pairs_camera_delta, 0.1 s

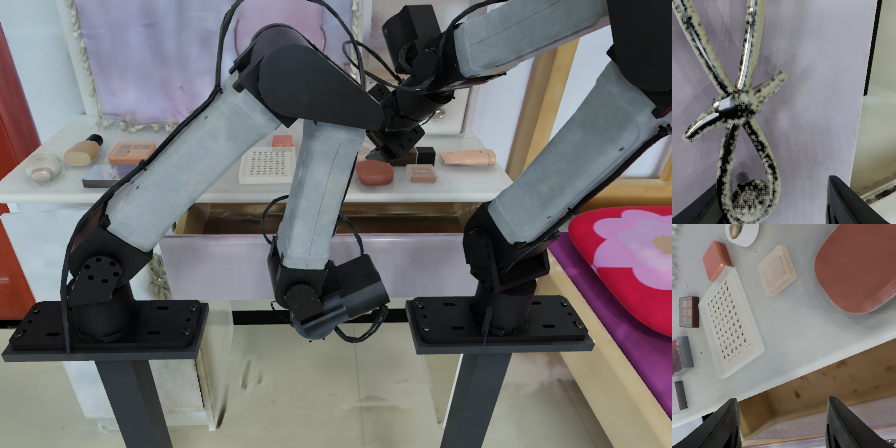R 42 -130 753, -43 23 87, 68 72 14, 44. L -43 93 795, -9 -15 99, -3 99 14, 46. Camera 413, 3 -84 -55

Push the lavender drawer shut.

R: position x=+24 y=+10 z=-12 rotation rx=+0.8 ry=-3.9 rz=-16.9 grip=+1 | L: position x=+11 y=-26 z=+37 rotation rx=+1.4 ry=+1.0 rz=-0.3 grip=-1
